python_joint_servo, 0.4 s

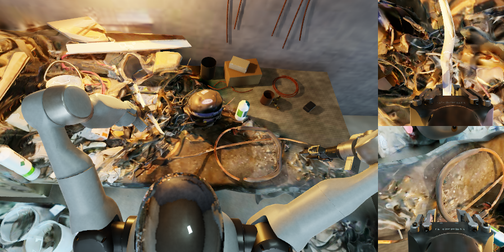R joints -106 -48 -7 82 -41 27 51, 382 -544 169, 26 39 -88, 24 86 45, 44. L joints 116 73 -34 -104 -32 1 -1, 585 202 167, 51 -18 -84, -54 69 -48, 19. Camera -38 -15 1166, 49 1 -87, 3 -100 0
right.servo_j([-1.854, -0.837, -0.117, 1.430, -0.713, 0.472, 0.895])
right.gripper.move(0.044)
left.servo_j([2.021, 1.282, -0.601, -1.810, -0.557, 0.022, -0.012])
left.gripper.move(0.019)

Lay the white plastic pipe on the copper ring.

right.gripper.move(0.045)
left.servo_j([1.918, 1.373, -0.644, -1.938, -0.295, 0.081, 0.023])
left.gripper.move(0.000)
